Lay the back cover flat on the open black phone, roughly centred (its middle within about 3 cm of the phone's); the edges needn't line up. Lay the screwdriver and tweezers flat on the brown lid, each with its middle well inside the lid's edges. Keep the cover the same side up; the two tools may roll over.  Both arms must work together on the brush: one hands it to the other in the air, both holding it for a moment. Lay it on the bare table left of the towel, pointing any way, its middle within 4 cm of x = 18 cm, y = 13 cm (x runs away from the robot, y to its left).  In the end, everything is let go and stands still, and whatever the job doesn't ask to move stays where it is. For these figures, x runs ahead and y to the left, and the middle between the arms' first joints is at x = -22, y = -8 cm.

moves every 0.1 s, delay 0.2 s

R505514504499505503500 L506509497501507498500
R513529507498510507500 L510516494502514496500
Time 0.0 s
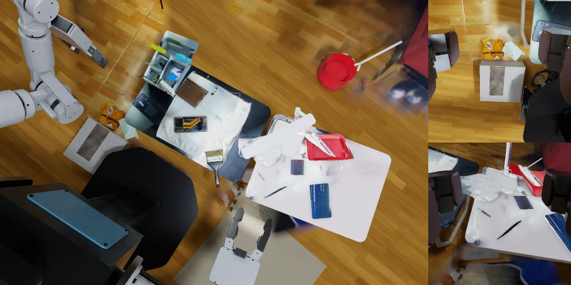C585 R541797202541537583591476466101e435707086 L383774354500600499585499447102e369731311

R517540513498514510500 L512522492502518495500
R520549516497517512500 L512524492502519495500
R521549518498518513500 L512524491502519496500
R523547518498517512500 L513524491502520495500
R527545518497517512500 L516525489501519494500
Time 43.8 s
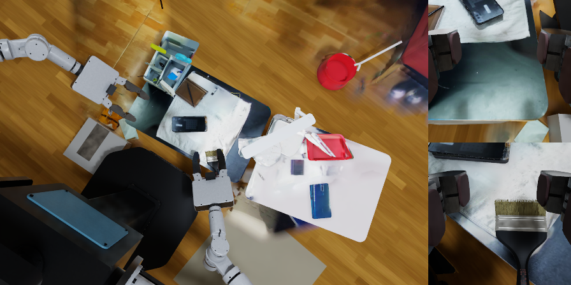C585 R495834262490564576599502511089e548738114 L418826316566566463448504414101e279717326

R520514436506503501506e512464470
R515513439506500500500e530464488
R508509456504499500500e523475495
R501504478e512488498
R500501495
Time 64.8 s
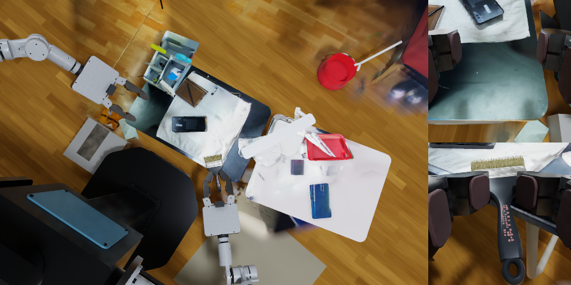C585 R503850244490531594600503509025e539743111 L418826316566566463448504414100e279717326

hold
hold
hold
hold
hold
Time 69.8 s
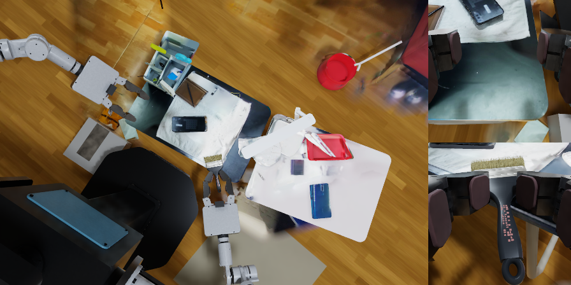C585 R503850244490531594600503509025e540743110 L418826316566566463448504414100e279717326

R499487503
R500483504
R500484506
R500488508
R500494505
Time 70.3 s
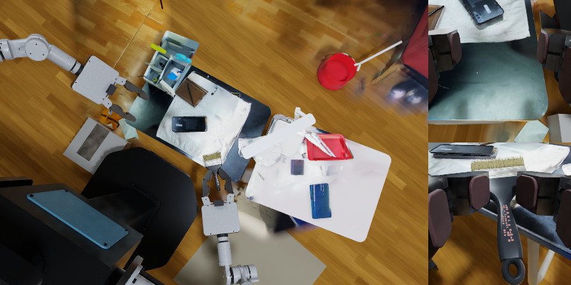C585 R502844246490531595599503510025e541741109 L418826316566566463448504414101e279717326

R500498502
hold
hold
hold
hold
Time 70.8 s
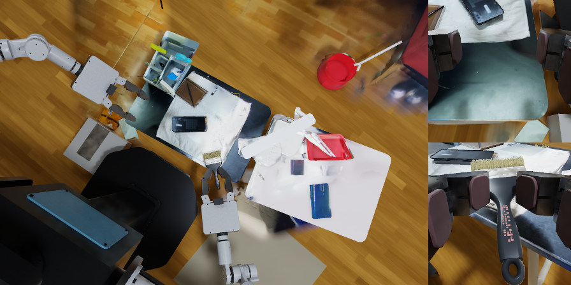C585 R502842248490531595599504510025e542740108 L418826316566566463448504414100e279717326

hold
hold
hold
hold
hold
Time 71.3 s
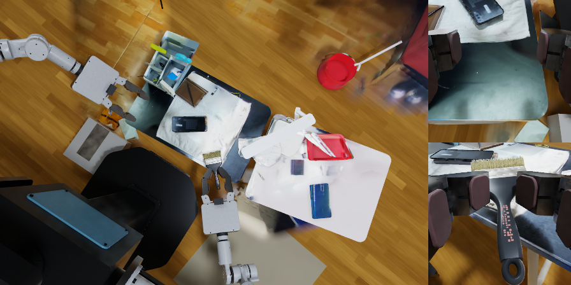C585 R502842248490531595599503510025e542740108 L418826316566566463448504414100e279717326

hold
hold
hold
hold
hold
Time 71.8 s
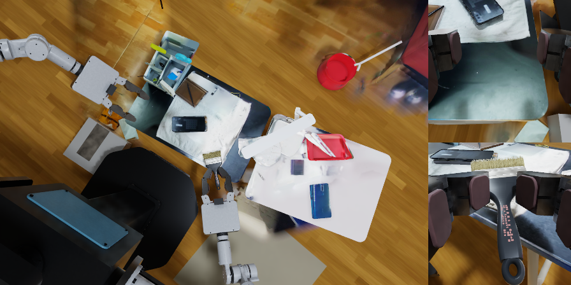C585 R502842248490531595599503510025e542740108 L418826316566566463448504414101e279717326

hold
hold
hold
hold
hold
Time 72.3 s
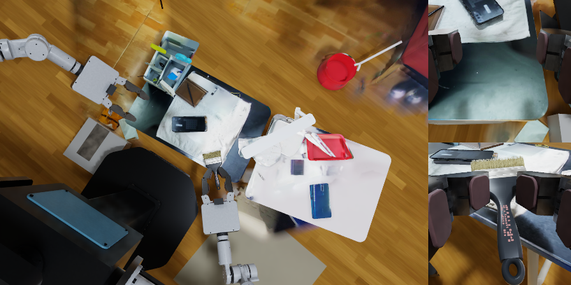C585 R502842248490531595599503510025e542740108 L418826316566566463448504414100e279717326

hold
hold
hold
hold
hold
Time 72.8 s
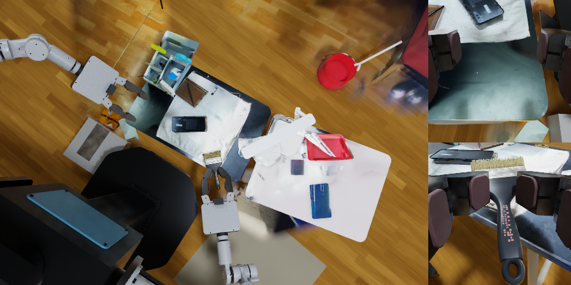C585 R502842248490531595599503510025e542740108 L418826316566566463448504414100e279717326

hold
hold
hold
hold
hold
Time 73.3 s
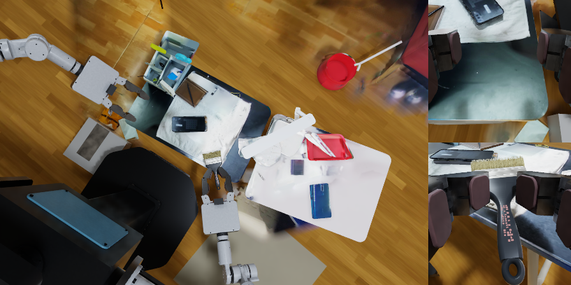C585 R502842248490531595599503510025e542740108 L418826316566566463448504414101e279717326

hold
hold
hold
hold
hold
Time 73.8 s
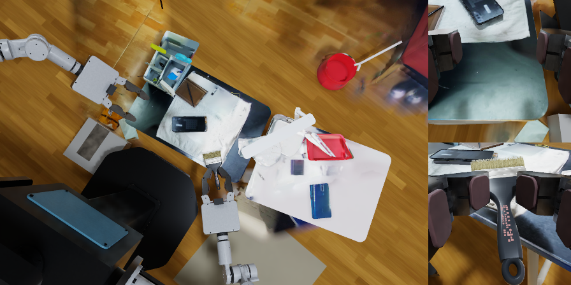C585 R502842248490531595599503510025e542740108 L418826316566566463448504414100e279717326

hold
hold
hold
hold
hold
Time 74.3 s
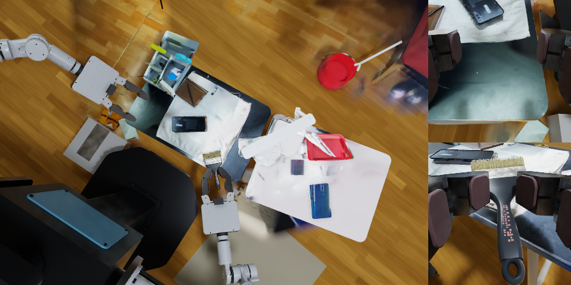C585 R502842248490531595599503510025e542740108 L418826316566566463448504414100e279717326

hold
hold
hold
hold
hold
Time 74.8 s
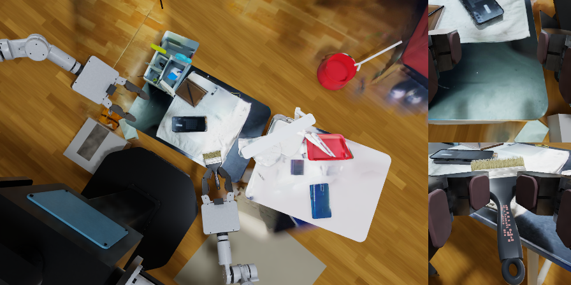C585 R502842248490531595599503510025e542740108 L418826316566566463448504414101e279717326

hold
hold
hold
hold
hold
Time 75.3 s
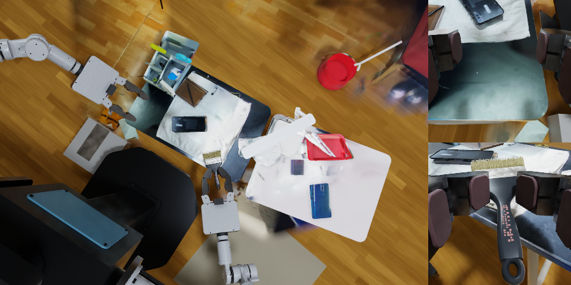C585 R502842248490531595599503510025e542740108 L418826316566566463448504414100e279717326

hold
hold
hold
hold
hold
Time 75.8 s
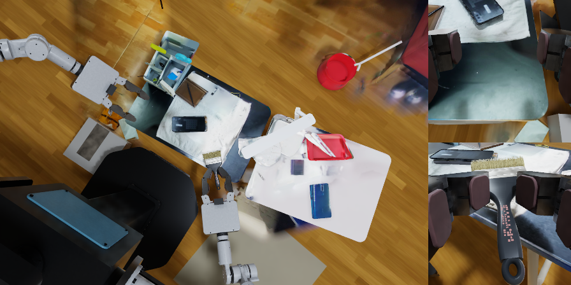C585 R502842248490531595599503510025e542740108 L418826316566566463448504414100e279717326

hold
hold
hold
hold
hold
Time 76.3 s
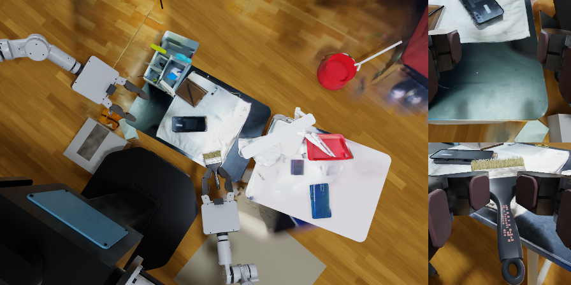C585 R502842248490531595599503510025e542740108 L418826316566566463448504414101e279717326

hold
hold
hold
hold
hold
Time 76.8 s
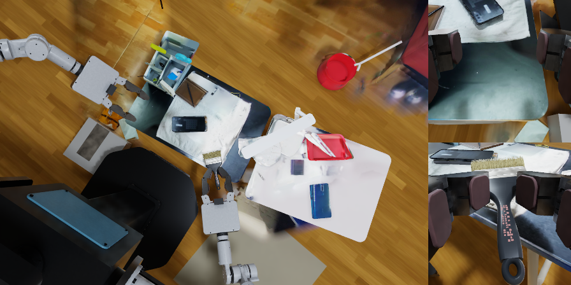C585 R502842248490531595599503510025e542740108 L418826316566566463448504414100e279717326

hold
hold
hold
hold
hold
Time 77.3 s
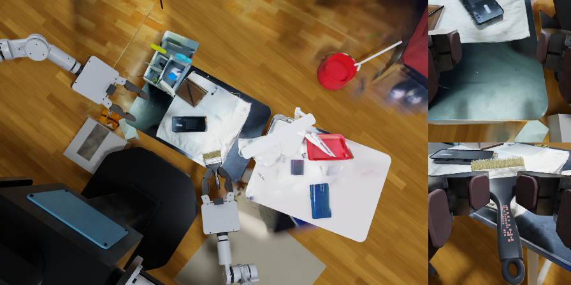C585 R502842248490531595599503510025e542740108 L418826316566566463448504414100e279717326

hold
hold
hold
hold
hold
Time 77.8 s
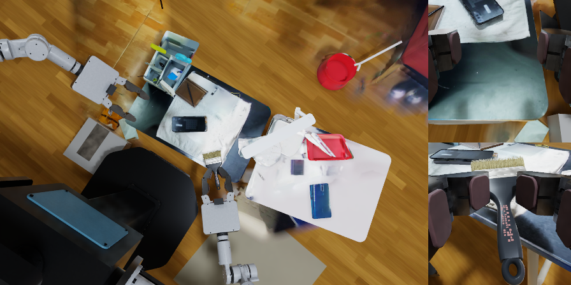C585 R502842248490531595599503510025e542740108 L418826316566566463448504414101e279717326

hold
R490497508501496500500
R479493516502491500500
R471489525503487501500
R467489529503486501500
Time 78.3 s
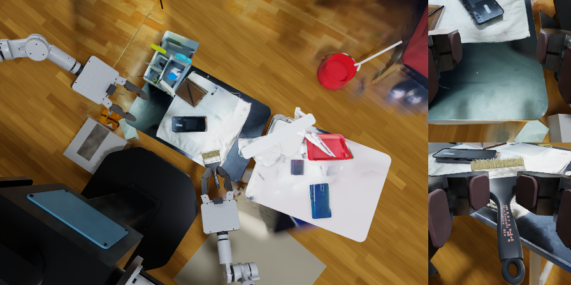C585 R500841250486531594599503513025e544740111 L418826316566566463448504414100e280717326

R465488532503485501500 L509497495499504499500
R464488532503484501500 L519493490498507498500
R464488533503484501500 L532487485497510495500
R465490533503485501500 L538485482496512494500
R463493533503485501500 L534486485496510495500
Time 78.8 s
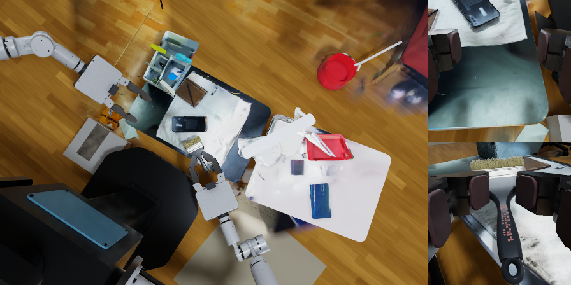C585 R482835265460525588592505540025e552741130 L421826313563565457442503418100e285720327

R462495533504484501500 L527489490497507496500
R462495533504484500500e494498574 L514495495498503498500
R461496533503484500500e487496578 L506497499e506506497
R468496527502487501500
R474497522502490500500
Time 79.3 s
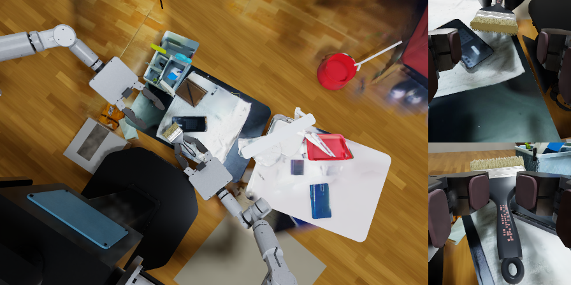C585 R462833281437520575577504564025e552742160 L434820306561557445432503427101e301727329

R486499512502495500500
R495499503e495499512
Re501497506
R499502498
hold
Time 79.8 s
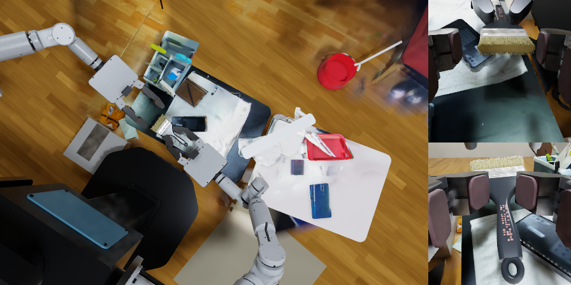C585 R452832288428517567568504573025e545742178 L434820307561557446432503426100e301728328

hold
hold
hold
hold
hold
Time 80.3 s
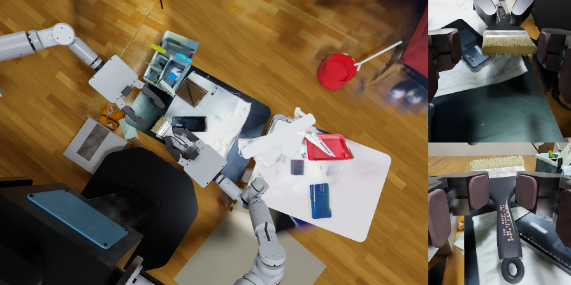C585 R452832288428517567568504573025e545742178 L434820307561557446432503426100e301728328

hold
hold
hold
hold
hold
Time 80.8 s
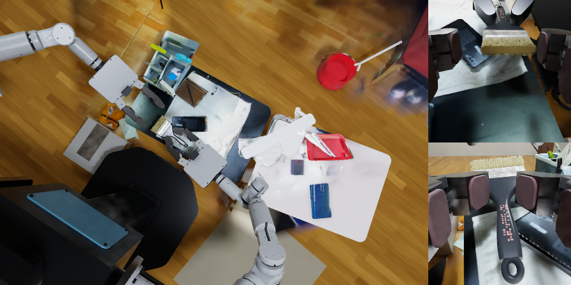C585 R452832288428517567568504573025e545742178 L434820307561557446432503426101e301728328

hold
hold
hold
hold
hold
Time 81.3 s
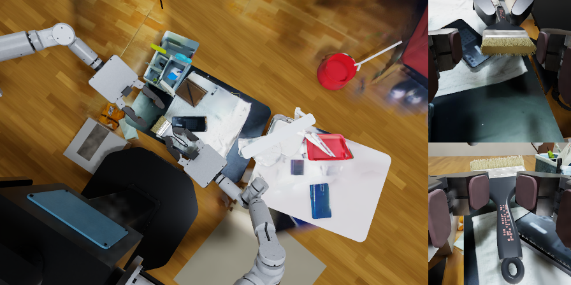C585 R452832288428517567568504573025e545742178 L434820307561557446432503426100e301728328

hold
hold
hold
hold
hold
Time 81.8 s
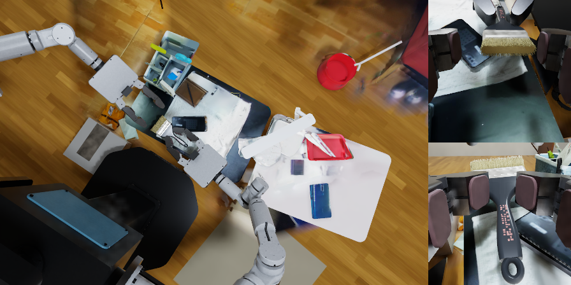C585 R452832288428517567568504573025e545742178 L434820307561557446432503426100e301728328

hold
hold
hold
hold
hold
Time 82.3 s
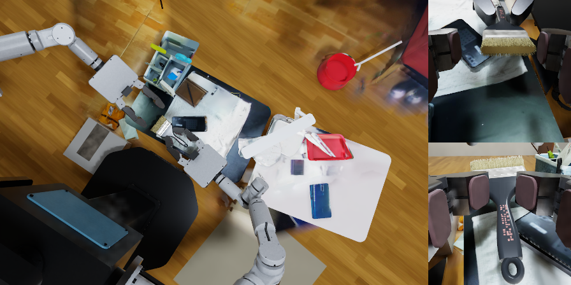C585 R452832288428517567568504573025e545742178 L434820307561557446432503426101e301728328

hold
hold
hold
hold
hold
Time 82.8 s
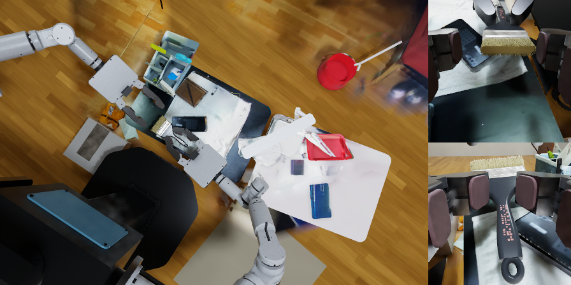C585 R452832288428517567568504573025e545742178 L434820307561557446432503426100e301728328

hold
hold
hold
hold
hold
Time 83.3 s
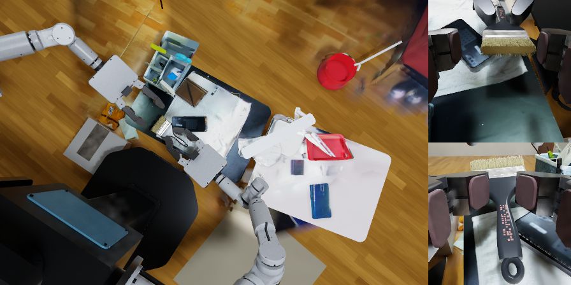C585 R452832288428517567568504573025e545742178 L434820307561557446432503426100e301728328

hold
hold
hold
hold
hold
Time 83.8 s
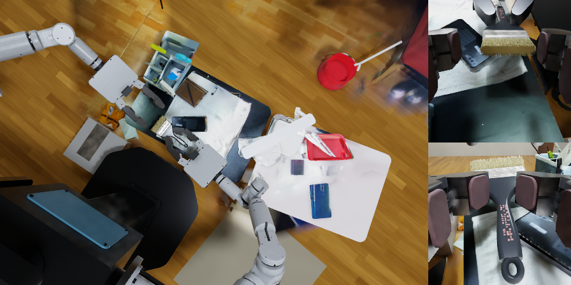C585 R452832288428517567568504573025e545742178 L434820307561557446432503426101e301728328

hold
hold
hold
hold
hold
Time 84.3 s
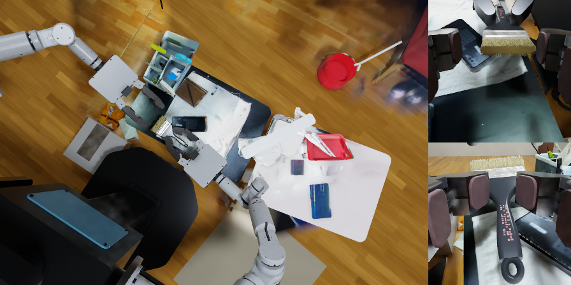C585 R452832288428517567568504573025e545742178 L434820307561557446432503426100e301728328

hold
hold
hold
hold
hold
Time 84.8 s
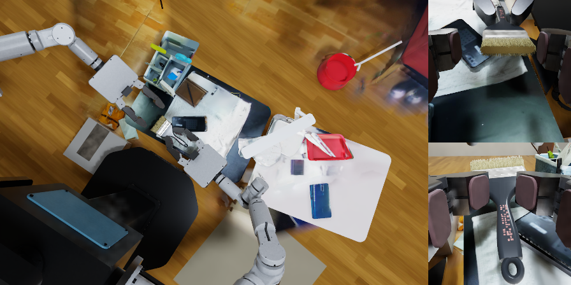C585 R452832288428517567568504573025e545742178 L434820307561557446432503426100e301728328

hold
hold
hold
hold
hold
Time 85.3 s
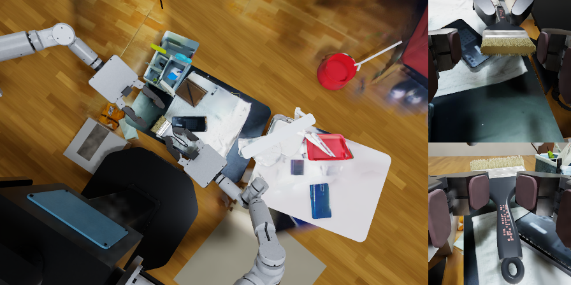C585 R452832288428517567568504573025e545742178 L434820307561557446432503426101e301728328

hold
hold
hold
hold
hold
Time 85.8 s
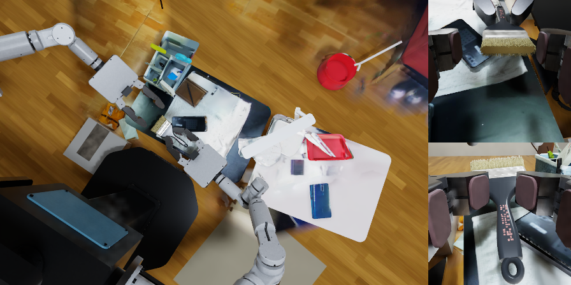C585 R452832288428517567568504573025e545742178 L434820307561557446432503426100e301728328

hold
hold
hold
hold
hold
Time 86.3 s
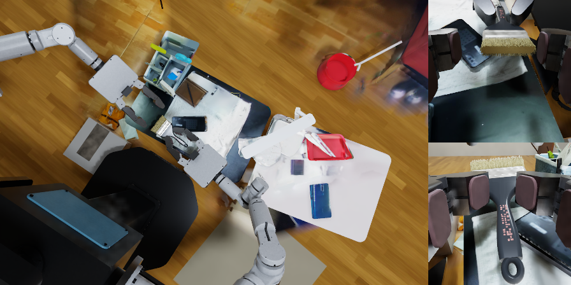C585 R452832288428517567568504573025e545742178 L434820307561557446432503426100e301728328

hold
hold
hold
hold
L507507489501497499500
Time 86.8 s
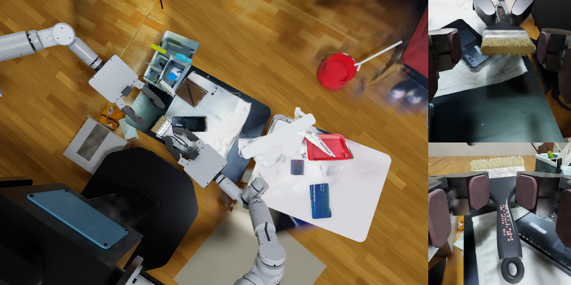C585 R452832288428517567568504573025e545742178 L434820307561557446432503426101e301728328

L514514477501494499500
L514518471500494499500
L513518469500495499500
L511516481500497500500
L508516487e507516488
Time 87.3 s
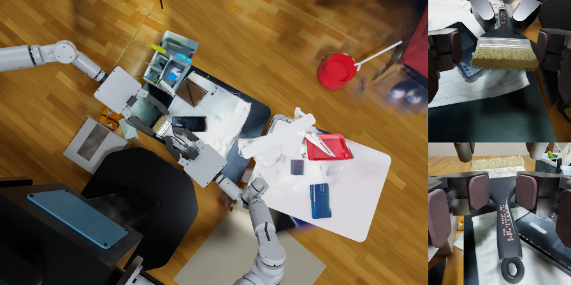C585 R452832288428517567568504573025e545742178 L440825299567557452439505421100e298732324

L504509497e504511491
L502501497
hold
hold
L500500500500500500487
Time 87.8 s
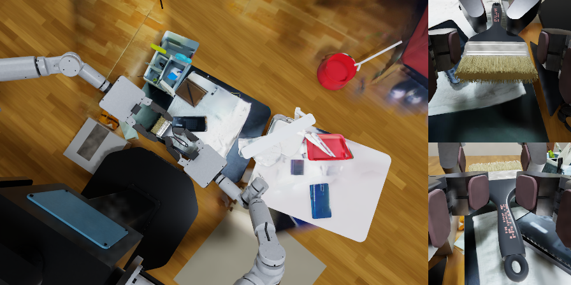C585 R452833287428517567568504573025e545742178 L443830293567557452440504420100e299737320

L500500500500500500487
L500500500500500500493
L500500500500500500490
L500500500500500500505
L500500500500500500506
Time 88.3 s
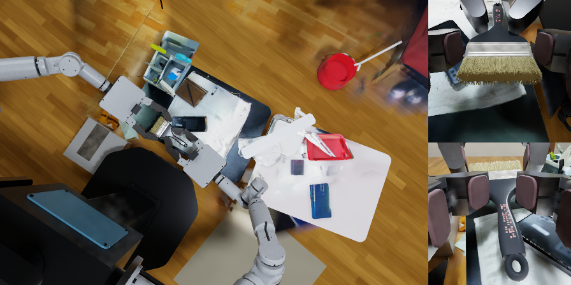C585 R451832287427517567568504573025e545742179 L443830293567557452440504420075e299737320

hold
L500500500500500500508
hold
L500500500500500500505
L500500501500500500505
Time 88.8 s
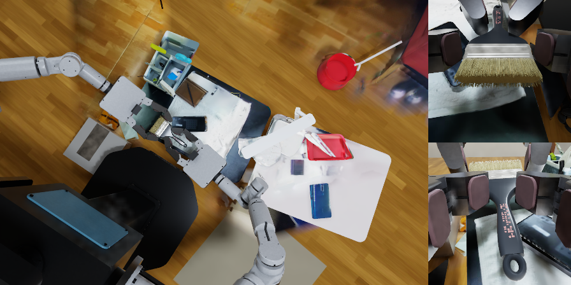C585 R451832287427517566568504573025e545742179 L443830292567556452439504421076e299737320

hold
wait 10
R500500501500500500522
R501499501500500500522
R500499500500500500519
R500500500500500500512e502496507
